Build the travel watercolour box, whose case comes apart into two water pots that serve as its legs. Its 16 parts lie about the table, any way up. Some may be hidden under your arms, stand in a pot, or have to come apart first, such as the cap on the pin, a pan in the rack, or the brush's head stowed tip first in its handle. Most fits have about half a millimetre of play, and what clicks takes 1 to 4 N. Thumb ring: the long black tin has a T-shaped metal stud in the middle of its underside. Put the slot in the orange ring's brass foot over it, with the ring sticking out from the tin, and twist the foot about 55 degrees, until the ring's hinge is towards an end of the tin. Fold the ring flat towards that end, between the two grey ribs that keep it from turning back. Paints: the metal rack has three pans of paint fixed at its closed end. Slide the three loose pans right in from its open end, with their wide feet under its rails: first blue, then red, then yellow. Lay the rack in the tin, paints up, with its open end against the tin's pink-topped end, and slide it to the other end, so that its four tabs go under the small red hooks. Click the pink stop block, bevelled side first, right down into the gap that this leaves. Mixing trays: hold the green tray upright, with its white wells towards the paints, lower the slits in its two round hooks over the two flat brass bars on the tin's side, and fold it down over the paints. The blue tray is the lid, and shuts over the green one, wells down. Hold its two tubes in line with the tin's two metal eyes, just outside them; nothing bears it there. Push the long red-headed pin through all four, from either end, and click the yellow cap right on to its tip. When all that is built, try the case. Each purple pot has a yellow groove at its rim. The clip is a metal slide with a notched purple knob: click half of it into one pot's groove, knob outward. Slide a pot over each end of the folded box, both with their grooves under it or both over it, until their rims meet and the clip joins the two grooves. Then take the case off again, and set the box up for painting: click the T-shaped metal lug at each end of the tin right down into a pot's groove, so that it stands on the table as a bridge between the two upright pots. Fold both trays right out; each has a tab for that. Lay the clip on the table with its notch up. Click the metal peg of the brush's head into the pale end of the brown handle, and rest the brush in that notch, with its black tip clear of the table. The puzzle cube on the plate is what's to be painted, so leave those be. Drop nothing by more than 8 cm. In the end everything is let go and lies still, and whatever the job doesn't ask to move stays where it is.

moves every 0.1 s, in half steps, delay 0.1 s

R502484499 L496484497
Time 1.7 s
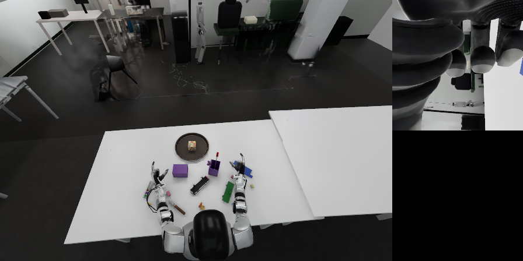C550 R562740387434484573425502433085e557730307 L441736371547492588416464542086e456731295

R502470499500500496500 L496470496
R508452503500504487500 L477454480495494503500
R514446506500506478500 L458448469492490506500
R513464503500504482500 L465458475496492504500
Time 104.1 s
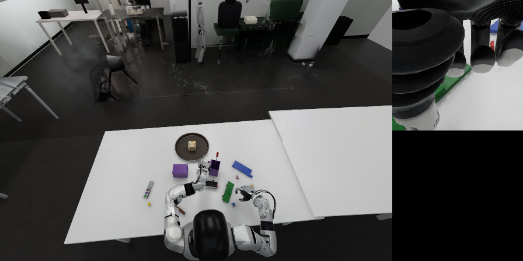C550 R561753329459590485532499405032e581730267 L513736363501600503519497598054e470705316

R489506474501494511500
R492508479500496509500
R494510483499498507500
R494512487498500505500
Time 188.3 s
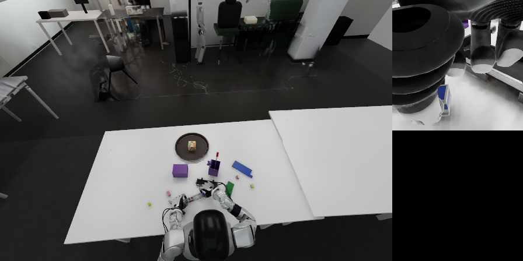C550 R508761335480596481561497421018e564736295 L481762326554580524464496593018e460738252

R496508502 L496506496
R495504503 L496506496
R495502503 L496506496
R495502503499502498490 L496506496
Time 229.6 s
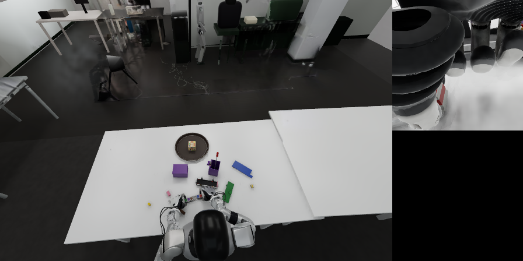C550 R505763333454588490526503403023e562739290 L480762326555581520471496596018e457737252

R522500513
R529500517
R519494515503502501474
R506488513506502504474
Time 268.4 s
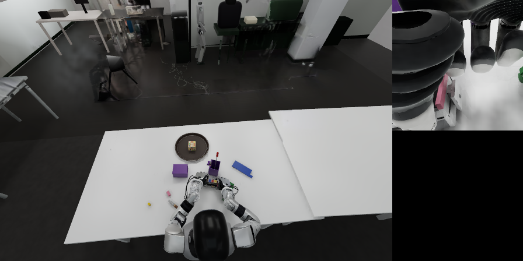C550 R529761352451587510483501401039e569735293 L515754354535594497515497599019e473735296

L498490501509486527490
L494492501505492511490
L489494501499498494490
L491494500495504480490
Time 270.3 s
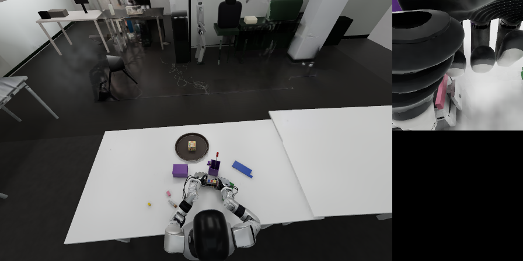C550 R529761351451587509484501401039e569735293 L513753353539592495515499599019e471735295

L502498495502510499490
L503502496
L502506499
L500508500
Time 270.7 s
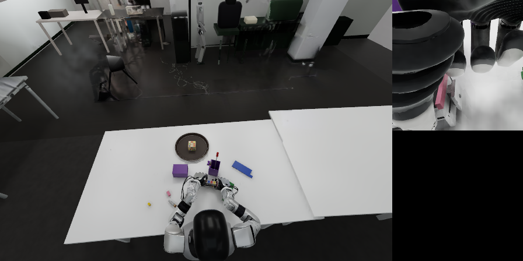C550 R529761351451587509484501401039e569735293 L513753353539592494520497598019e469735295

L500510500
L500510500
L499510503
L500508500
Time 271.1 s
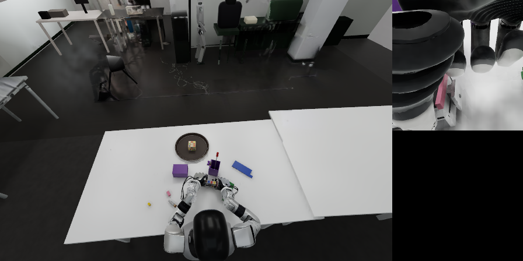C550 R529761351451587509484501401039e569735293 L513754353539592495520497598019e469736294

L500506500
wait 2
L500504500
L501506502
L501508502
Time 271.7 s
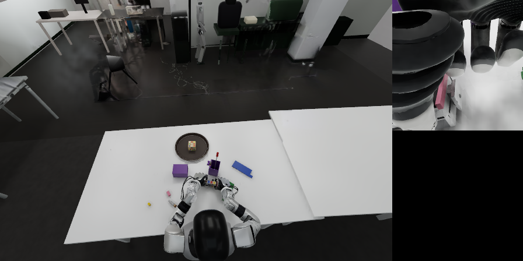C550 R529761351451587509484501401039e569735293 L513755353539592494520497598019e469736294

L501510502
L501510502497498499490
L500512500
L500512500
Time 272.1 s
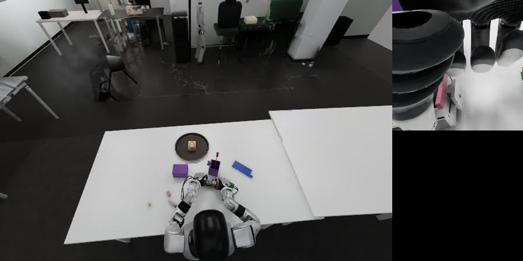C550 R529761351451587509484501401039e569735293 L513755354540591495520496598019e470736294

L499514498
L498514496
L497514495
L497514490
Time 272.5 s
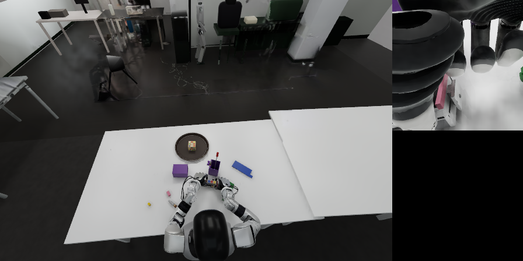C550 R529761351451587510483501401039e569735293 L513756354541591496519496598019e470736294

L497514490
L497514490
L499514494
L500514496
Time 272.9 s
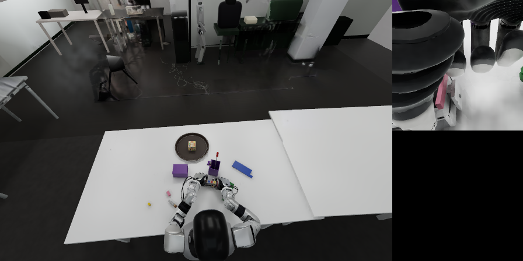C550 R529761351451587510483501401039e569735293 L513756354542591496518495598019e470736294

L500514496
L502510495
L502508495
L501508493498504501490
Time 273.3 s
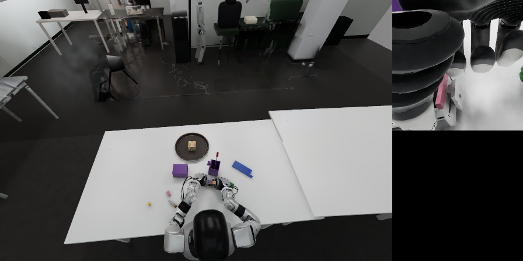C550 R529761351451587509483501401039e569735293 L513758354541591495518497598019e470736294

L501510493
L501508493
L501508493
L501508493
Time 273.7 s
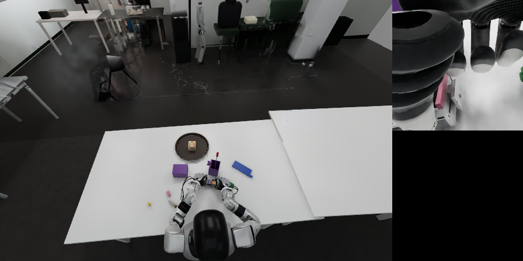C550 R529761351451587509483501401039e569735293 L513758354541591496519496598019e470736294

L501508493
L501508493
L502506495
L502506495
L500506496
L501504497
L501504497
L501504497
L501502497
L501502497
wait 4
L502500499499500498490
L504496498
L505496497
L509494496
L509494496
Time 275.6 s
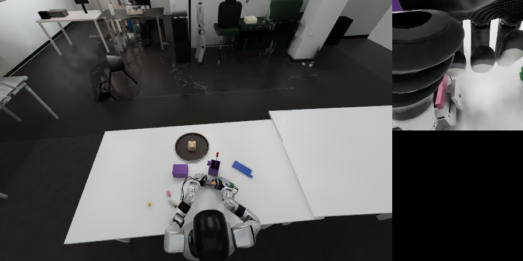C550 R529761351451587509484501401039e569735293 L513758354541591495518497598019e470736294

L509496496
L510496497
L511498499
L509498500
L508500503
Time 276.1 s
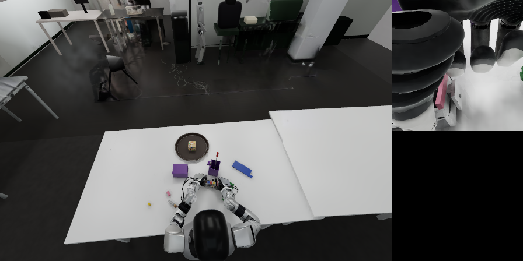C550 R529761351451587509484501401039e569735293 L513759354541591495518497598019e470736294

L507498501
L506498499
L504498500
L504500498
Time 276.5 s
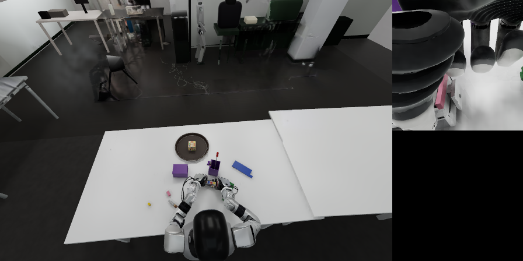C550 R529761351451587509484501401039e569735293 L513759354541591495518498598019e470736294

L504500500
L504500500
L504500500
L504500500
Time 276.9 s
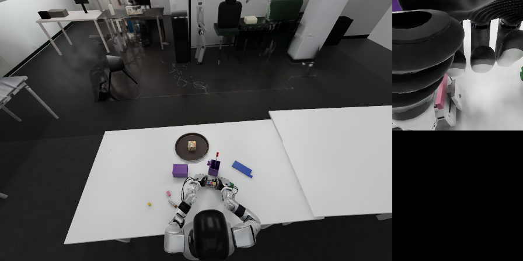C550 R529761351451587509484501401039e569735293 L513760354541591495518497598019e470736293

L504500500
hold
L504498500
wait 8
R500500500500500500507 L504500500502498499507
R502500499 L504502500
L504502500
R504500500 L504502500
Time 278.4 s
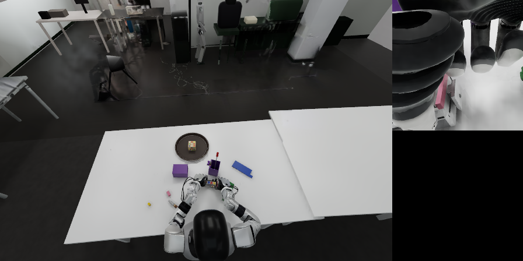C550 R529761351451587509484501401039e569735293 L513760354541591495519497598019e470736293

R504500500 L500502500
R504500500 L494502501
R504500500 L490502503
R504500500 L487502502
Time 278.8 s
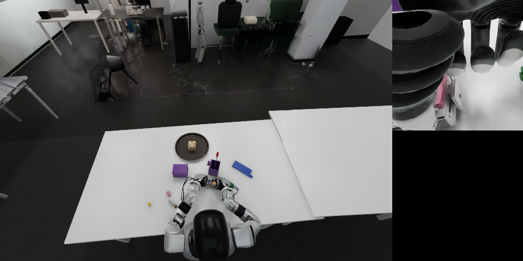C550 R529761351451587509484501401039e569735293 L513760354541591496519496598019e470736293

R506500499 L486500503
R506500499 L483502502
R507500501 L479502504
R505500502 L476502505
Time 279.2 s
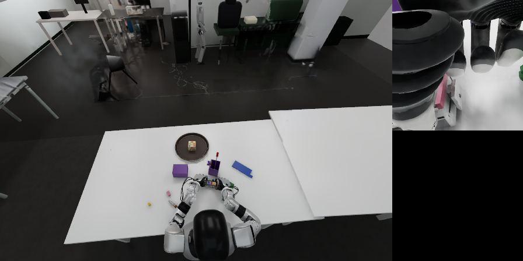C550 R529761351450586509484501401039e569735293 L513760353542591495520496598019e469736293

R505500502 L472502507
R505500502 L468502507
R505500502 L470502508500494504500
R508500503 L473502509500494504500
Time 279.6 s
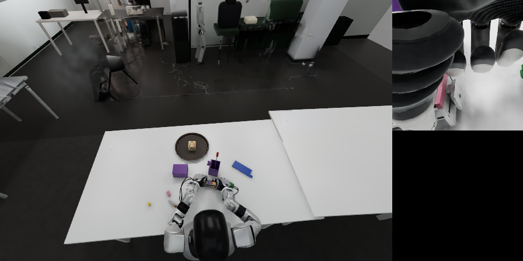C550 R529761351450586508485500401039e569734293 L512759353543590494522496597019e469736293

R508500503 L475502508500494504500
R508500503 L475502508500494504500
R508500503 L476502510500492504500
R508500503 L476502510500492504500
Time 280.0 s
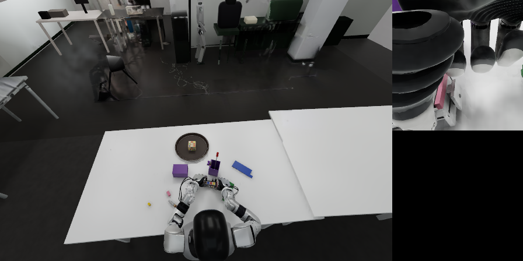C550 R529761351450586508486500401039e569734293 L512759353543590494522496597019e468736293

R508500503 L476502510502492504500
R508500503 L476502510502492504500
R508500503 L478502509502492504500
R508500503 L478502509502492504500
R508500503 L478502509502492504500
R506500504 L478502509502492504500
R506500504 L478502509502492504500
R506500504 L478502509502492504500
R506500504 L478502509502492504500
R506500504 L480502510502492504500
R506500504 L482502509501492502500
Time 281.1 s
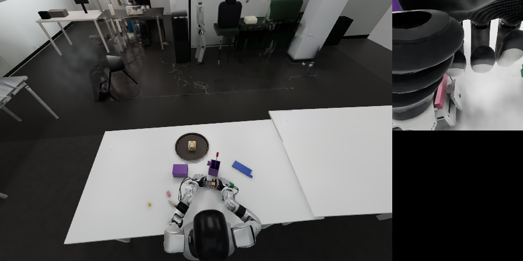C550 R529761351450586508486500401039e570734292 L511759353543590493522497597019e468736293

R505500502 L480502510501492502500
R504500503 L480502510501492502500
R504500503 L480502510502492504500
R506500504 L480502510502492504500
R505500502 L480502510502492504500
R505500502 L482502509501494502500
R505500502 L482502509501494502500
R504500503 L482502509501494502500
R506500504 L482502509502492504500
R506500504 L488502508502492508500
R504500503 L496502506504494512500
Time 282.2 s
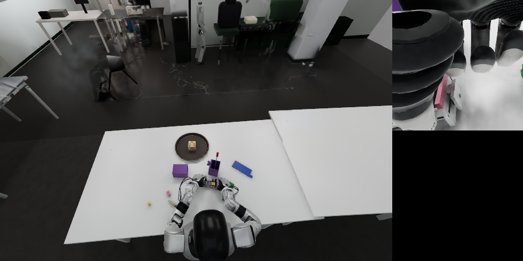C550 R529761351450586507486500401039e570734292 L511759353543590493522497597019e468736293

R504500503 L504502504503494514500
R504500503 L509500505505496515500
L506502504504496513500
L508502503504496512500
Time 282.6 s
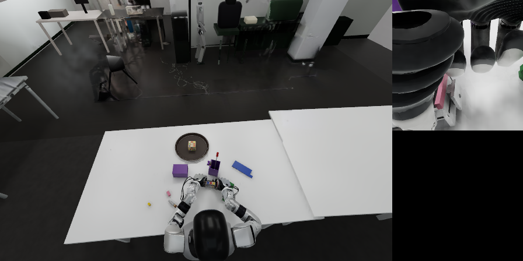C550 R529761351450586508485501401039e570734292 L512760353537593494520498598019e469736294

L504502503504498507500
L498502501
L492502502
L490502503
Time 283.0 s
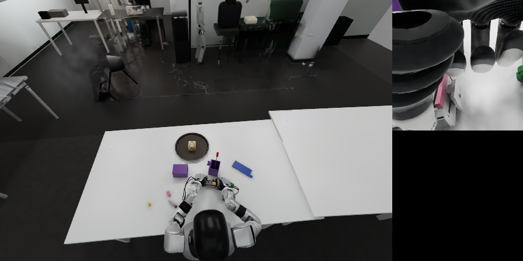C550 R530761351451587509485501401039e570734292 L513760354534594496519498598019e470736294

L486502503
L482502504
L478502504
L476502505
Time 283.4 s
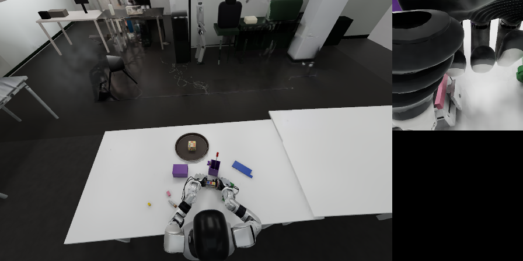C550 R530761351451587509485501401039e570734292 L512760354533594496521497598019e469736294

L473502504
L475502503
L478502504
L480502505
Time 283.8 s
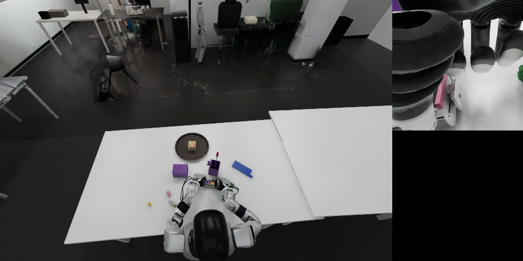C550 R529761351450586508485501401039e570734292 L510760354534594496522496598019e468736294

L482502504499494503500
L482502504499494503500
L482502504499494503500
L483502506
L482502504499494503500
L482502504501494502500
L483502506501494502500
L483502506
L483502506499494503500
L483502506499494503500
L483502506499494503500
L483502506502494504500
L483502506502494504500
R498500501 L487500504
R495498503 L491500504
R495500503 L495500503
R495500503 L499500503
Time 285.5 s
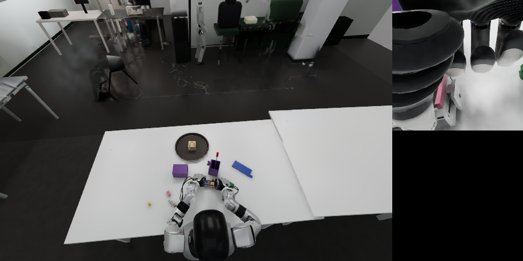C550 R529761351450586508485501401039e569734293 L510760354534594495522497598019e468736294

R495500503 L497500504501496502514
R496500502 L497500504501496502510
R496500500 L496500502
R496498500 L497500504
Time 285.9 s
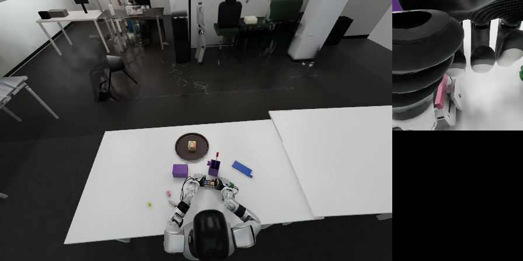C550 R529761351451587508484501401039e569734293 L510760354533594495520498598023e468736294

R494498501 L497500504
R496500500 L497500504
R496500500 L495500503
R496500500 L496500502
R496500500
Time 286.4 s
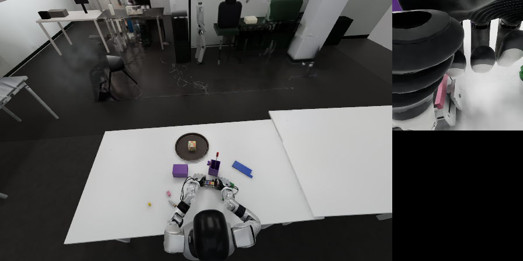C550 R529761351451587508484501401039e569734293 L510760354533594496520498598023e468736294

R496498500
R496500500
R496500500
R496500500
R496498500
R496500500
R496500500
R496500500
R496500500
R496498500
R496500500501500502514 L494484501
R496500500501500502512 L487468502
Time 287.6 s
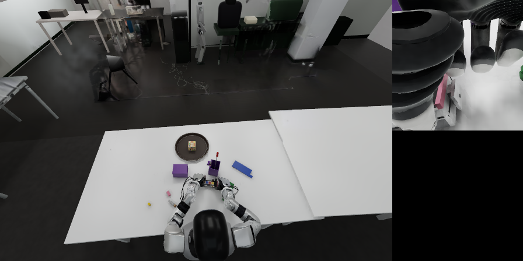C550 R529761351451587509484501401040e569734293 L510760354533594496520497598023e468736294

R493498499 L470456499501506502517
R482488500504492504500 L462446503507510501517
R482488500504492503500 L451440500513520503508
R487492500504494503500 L447440493514528502500
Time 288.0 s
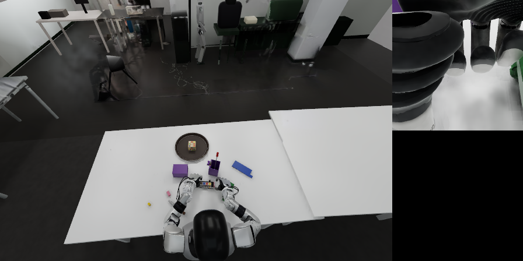C550 R530762351452587509482500402044e569735293 L502757352528596492522502598036e462734293

R493496499 L452446493514528502500
R504490498 L453452490513530500500
R513482496498500501500 L447456488514534502500
R515482495 L453458490513532500500
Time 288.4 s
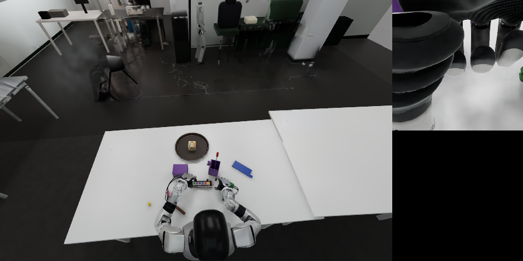C550 R530761351451587509484502401044e570734293 L490752349521597490536502593037e452731291

R515480499 L453460490515534499500
R516478501 L444466490514534502500
R515480504 L452470493513530500500
R518478518503504501500 L454472492515530499500
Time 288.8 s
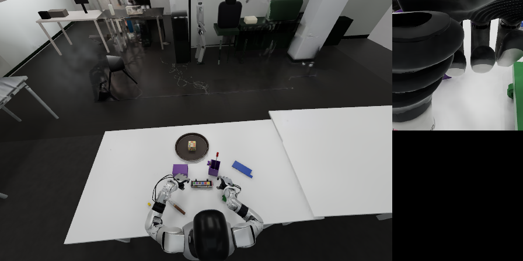C550 R532757351451587509484501401044e572732293 L478750345513599489553502585037e442725288

R521476534507506501500 L444476490516534501500
R521482534505506502500 L450476494515528499500
R520490532504506500500 L452480493515530499500
R518492531504506500500 L447484493517532498500
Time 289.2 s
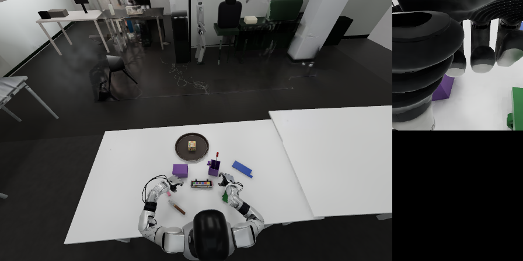C550 R535753355451586513482504402044e573731295 L468751341506599490567503574037e437719286

R514494529504506500500 L448486494516528501500
R509496518 L456494493512526501500
R504498509 L466498495512522501500
R503498505 L467498496512520501500
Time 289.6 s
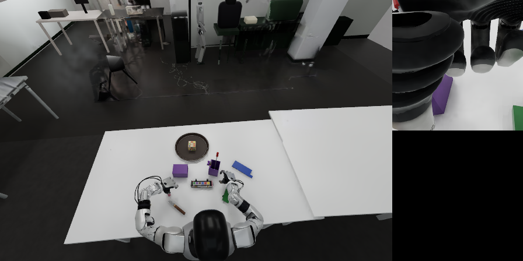C550 R537753359452586516480507402044e572730296 L458753338502600494578502563037e436715287

R502498504 L472496498511516499500
R502498504 L479490504510512497500
R502498504 L487490506508506498500
L493492508507504496500
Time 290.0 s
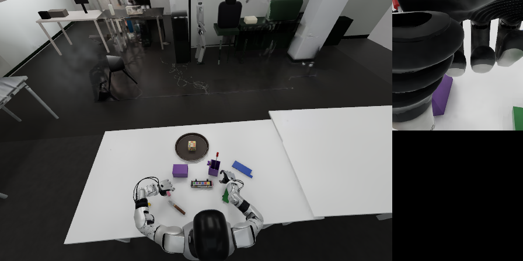C550 R537753359452586516480507402044e572730296 L453756336499600495583504556037e436713289

L496492511509504496500
L496494511509504496500
L501494511509506496500
L501492511508506494500
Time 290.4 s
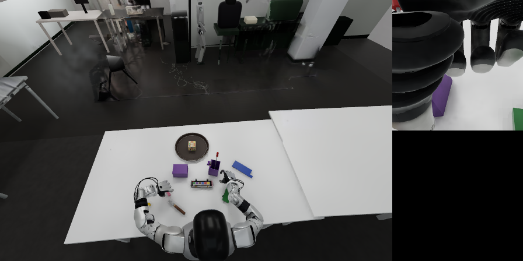C550 R537753360452586516479507402044e572730296 L451758336497600496584505554037e436713289

L504488512508504494500
L506484513508502494500
L510480515509502491500
L510480515509500491500
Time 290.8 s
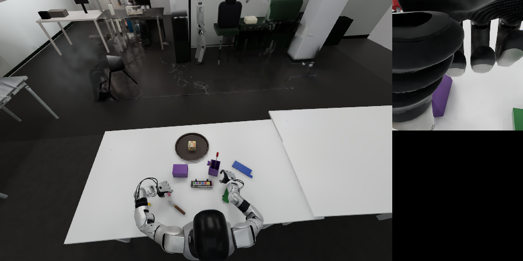C550 R537753360452586516479507402044e572730296 L450759335496600496585505553037e436713290

L509480513508500494500
L512478514508500494500
L511480513508500494500
L504486509504500496500
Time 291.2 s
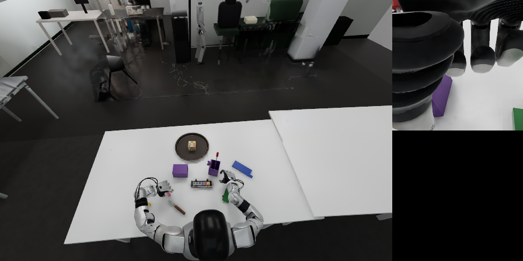C550 R537753360452586516479507402044e572730296 L451758336498600497585503553037e436712290

L501492506
L499496503
L498502496
L498502496
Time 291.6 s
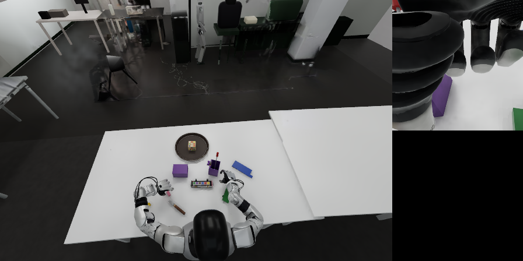C550 R537753360452586516479507402044e572730296 L451757337500600500585500553037e436712291

hold
hold
hold
L503512501
L505526502
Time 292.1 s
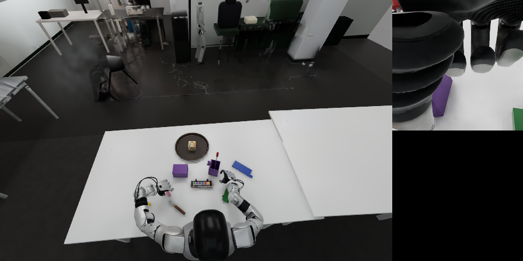C550 R537753360452586516479507402044e572730296 L451757337500600499585501553037e436712290

L500526500
L497528499
L497526499
L497524499
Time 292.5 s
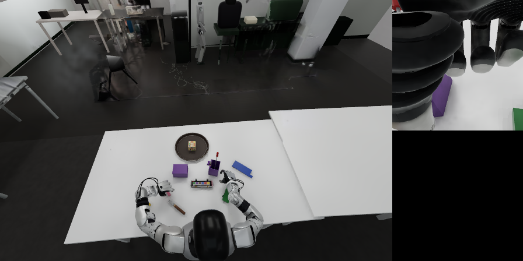C550 R537753360452586516479507402044e572730296 L452760337500600500585500553037e437713291

L497514499
L499510498
L500506500501500502461
L500506500501500502461
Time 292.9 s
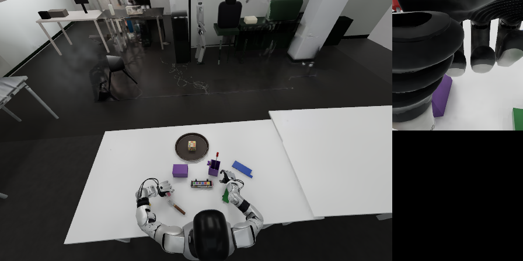C550 R537753360452586516479507402044e572730296 L451762337500600499585500553026e437714291

L502504499500502500487
L500504500500500500487
L499504498500500500487
L499496498
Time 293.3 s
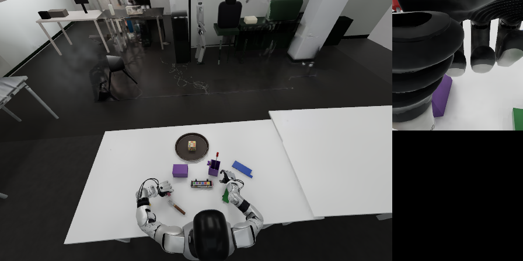C550 R537753360452586516479507402044e572730296 L452762337500600500585500553016e437714291

L499488498
L499482498
L503474501
L504480503
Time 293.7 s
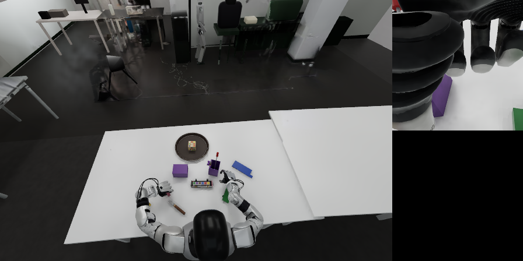C550 R537753360452586516479507402044e572730296 L451761337499600499585501553016e437714291

L504486503
L503492501
L501492502
L501494502
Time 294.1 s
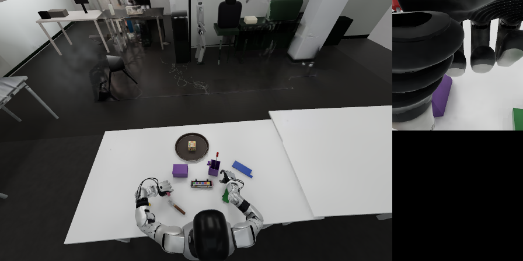C550 R537753360452586516479507402044e572730296 L452760337499600499585501553016e436713290

L501494502
L502494504
L501496502
hold
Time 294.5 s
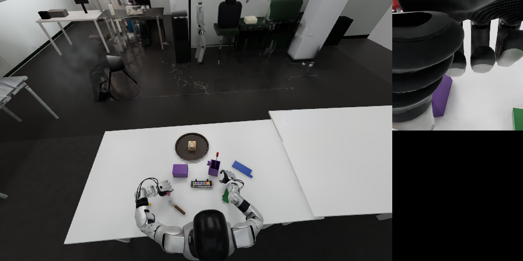C550 R537753360452586516479507402044e572730296 L452759337500600500585500553016e436713290

hold
hold
hold
L504482500
L511466499500502500490
